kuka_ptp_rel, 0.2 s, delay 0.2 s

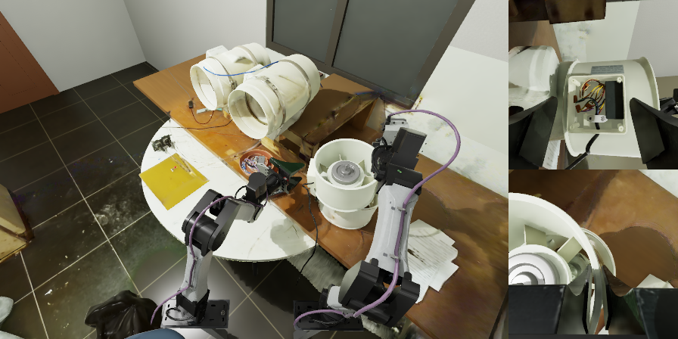R joints -25 80 86 -34 -6 -14, 375 -375 327, 84 -28 -47, -23 -96 17, 11. L joints -31 118 59 64 17 -90, 430 -139 206, 68 -73 9, -9 4 100, 85. Camera -125 6 889, 64 2 -77, 2 -100 -2

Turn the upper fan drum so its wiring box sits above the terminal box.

R: PTP_REL {A1 0.00, A2 -0.06, A3 -0.05, A4 -0.01, A5 0.04, A6 -0.07}
R: GRIP(0.0)
L: PTP_REL {A1 -1.04, A2 -1.08, A3 -0.71, A4 -1.06, A5 -2.24, A6 0.69}
L: GRIP(87.0)
